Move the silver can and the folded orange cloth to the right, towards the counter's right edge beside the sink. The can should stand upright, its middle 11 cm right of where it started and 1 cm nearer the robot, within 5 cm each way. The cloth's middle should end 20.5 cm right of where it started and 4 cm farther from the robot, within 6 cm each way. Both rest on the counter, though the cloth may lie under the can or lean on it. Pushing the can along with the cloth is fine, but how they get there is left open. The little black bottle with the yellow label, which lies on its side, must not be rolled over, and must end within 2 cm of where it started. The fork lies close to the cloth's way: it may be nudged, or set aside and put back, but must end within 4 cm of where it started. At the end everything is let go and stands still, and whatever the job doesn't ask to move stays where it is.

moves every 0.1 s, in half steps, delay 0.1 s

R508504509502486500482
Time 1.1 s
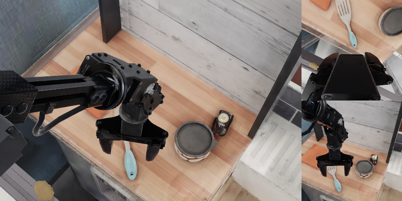C561 R488643307490599490401492514051

R517510515502474500482
R527518531506464499490
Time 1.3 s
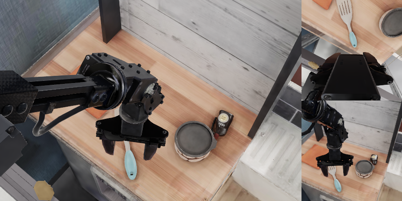C561 R489643308491599491401491507035

R540526544508456498500
R546532551506452499500
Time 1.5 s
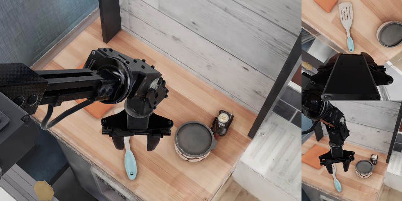C561 R493645313493600494401492490034

R549536555505450497500
R543534548505448497500
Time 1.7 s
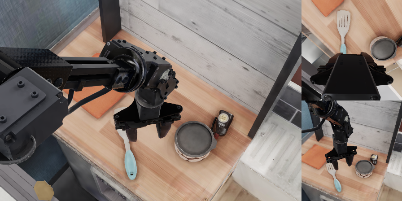C561 R498648319495600496404494471034

R538532543506448499500
R532526534507450496500
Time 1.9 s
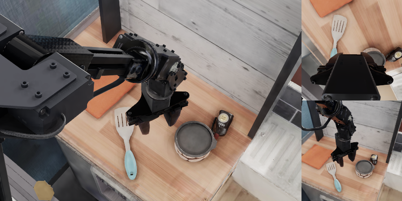C561 R501651324497600497412496453034

R528522527507454496500
R520516518506462499500
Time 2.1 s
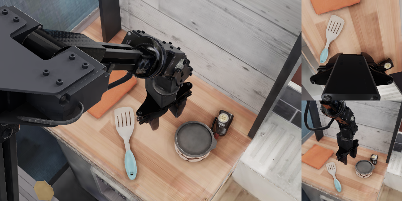C561 R504653328499600500422499437034

R515512513504470499500
R511508506502484500500
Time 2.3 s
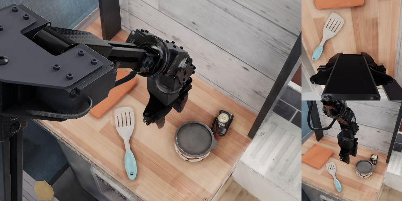C561 R505654330500600501431501428034

R508504500
R508502498
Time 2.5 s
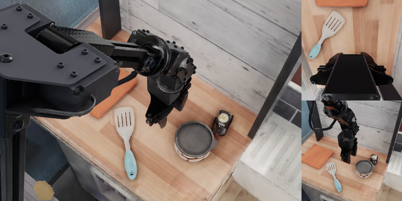C561 R505654330500600501433501426034

R508500500
R506502499
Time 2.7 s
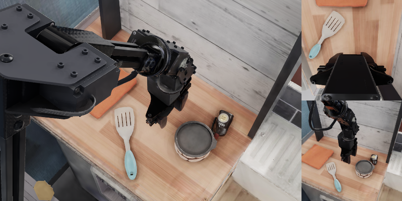C561 R505654330500600501433501426034

R506502501
R504500501
hold
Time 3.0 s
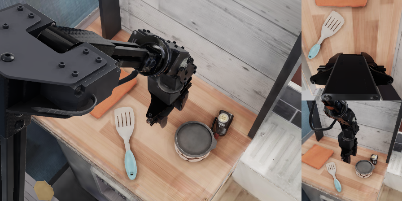C561 R505654330500600502433501426034

hold
hold
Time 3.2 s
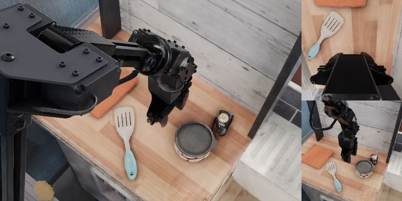C561 R505654331500600502433501426034

hold
R499516496
R503530495
R506542490
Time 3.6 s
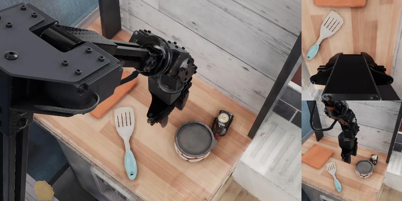C561 R506657331500600502433502425034

R511548483498498500500
R523532473
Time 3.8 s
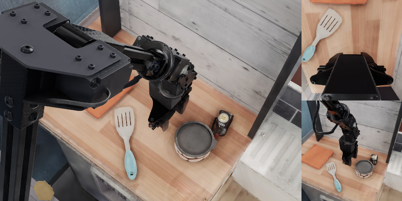C561 R507661330500600502434502425034

R531516465
R539504461
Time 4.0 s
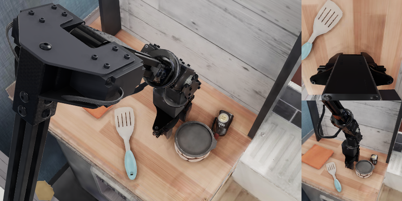C561 R509663327500600501435501424034

R539502461
R536502466
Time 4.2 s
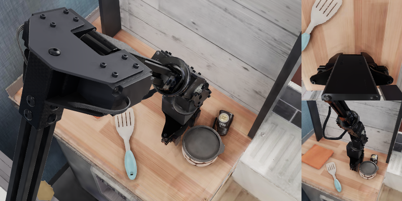C561 R513663324500600501435501424034

R530502469
R527500474
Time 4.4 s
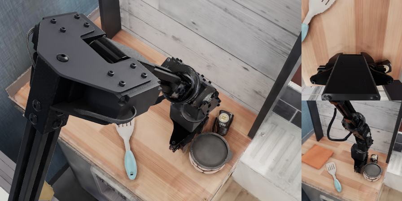C561 R515663322500600501435501424034

R524500478
R517500482
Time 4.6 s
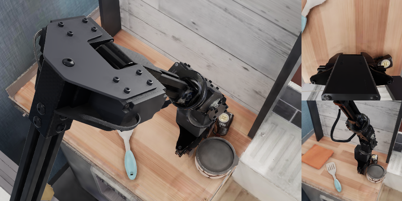C561 R517663320500600502435501424034

R515500483
R515500484
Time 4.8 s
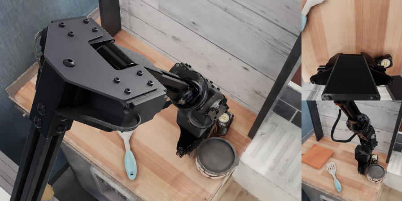C561 R517663320499600502435501424034

R514500487
R514500487
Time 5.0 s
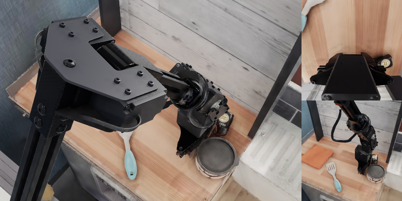C561 R517663320499600502435501424034

R515500486
R514500487
R513500485
R512500487
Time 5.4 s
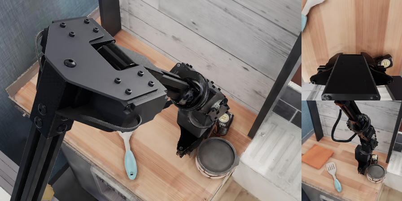C561 R517663320499600502435501424034

R510500490
R503498495
R495498503
R484478512
R476458520
R442446535500500500507
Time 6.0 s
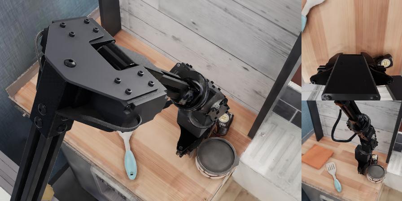C561 R516662320498600501432500427034

R413440552502496498507
R373462558500490498505
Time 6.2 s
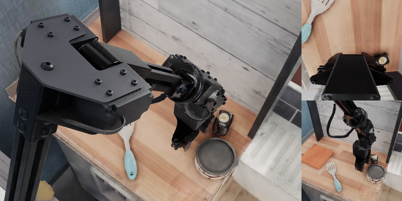C561 R511656324499600502429501429040

R355482560500488500500
R351494557498486500500
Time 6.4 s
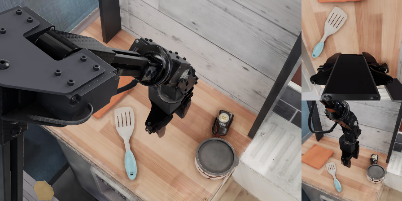C561 R498655328498600501429499429041

R355494556500488500500
R369502547502486500500
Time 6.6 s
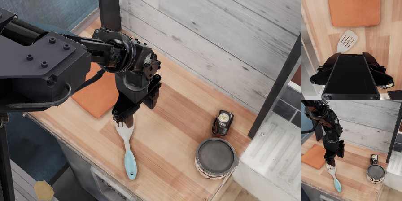C561 R486654333498600500429498429041

R384508539502486498500
R406516529500490500500
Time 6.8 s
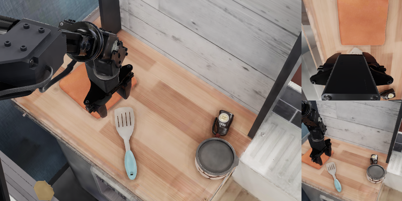C561 R477655337499600501430500429041

R421522523500490500500
R444518516502494500500
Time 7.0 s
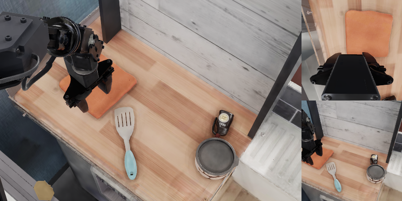C561 R470656339499600501431500428041

R456514514500494500500
R471506508
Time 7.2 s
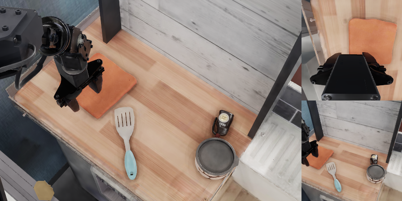C561 R468657341499600502432501427041

R480504502
R484502501
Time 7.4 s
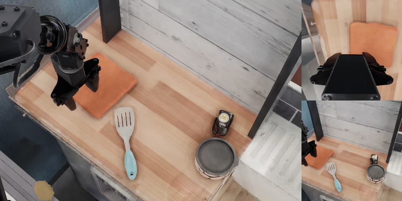C561 R467658341499600501432500426041

R484500501
R484500501
R484500501
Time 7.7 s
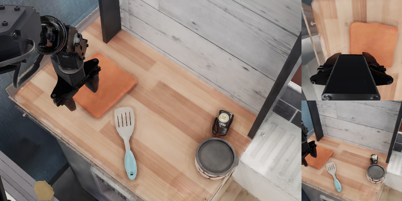C561 R466658341499600501432500426041

R490500500
R494500499
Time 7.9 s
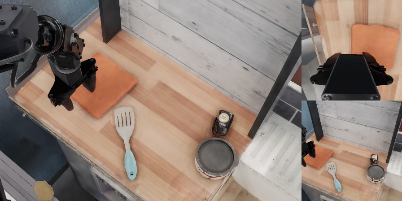C561 R465658341499600501433500426041

hold
hold
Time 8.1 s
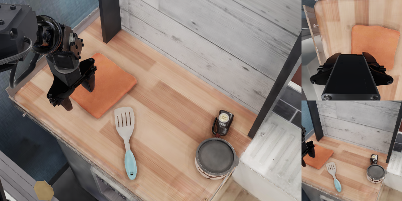C561 R465658341499600501433500426041

hold
hold
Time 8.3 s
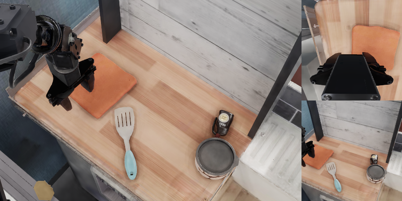C561 R465658341499600501433500426041

R500514500
R500526502502504500500
R500534498
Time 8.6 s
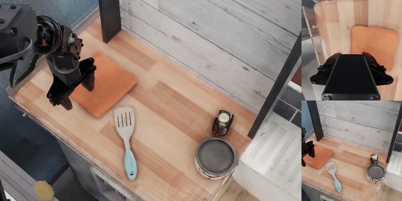C561 R465660342500600503432502426041

R500532498
R499526496
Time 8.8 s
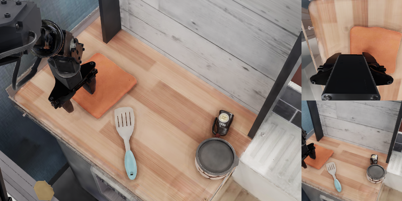C561 R465663342500600503432502427041

R500518498
R500510500498500500460
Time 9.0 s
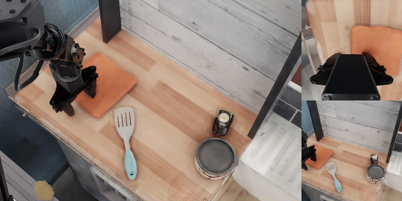C561 R465664342500600503432502427041

R500506500498500500460
R499506496496500501473
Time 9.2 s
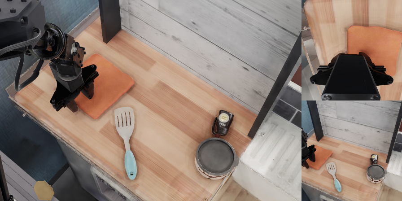C561 R465664343500600504432503427009

R499506494496500501492
R499506494496500501492
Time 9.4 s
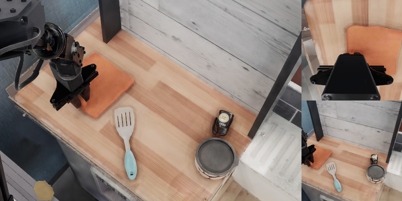C561 R465664343500600504432503427008

R499506494496500501492
R501506496
R499504496
R499504496
R500504498
R500504498
R499502496
R499502496
hold
R500488498
R502474500
R505438503
R509404512504500499492
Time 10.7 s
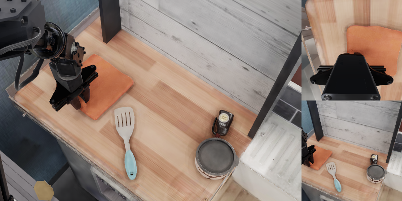C561 R465663340499600497432497427008

R518378525515500493492
R521364532524500489492
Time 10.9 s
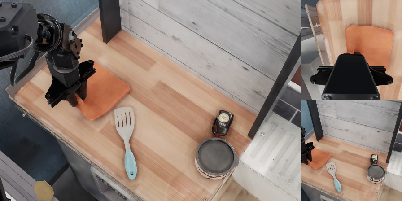C561 R465653341499600498432498426008

R527368529529500483492
R533378528532500479492
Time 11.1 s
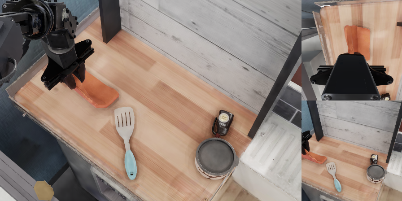C561 R467641344504600506433507426008

R561406516534498476492
R586430508535498474492
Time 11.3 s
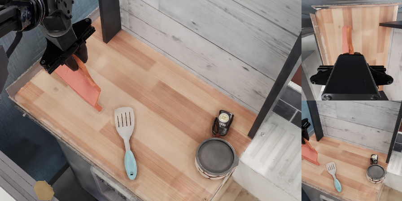C561 R470633346511598515435518427008

R620458499533498474492
R641478488529498475492
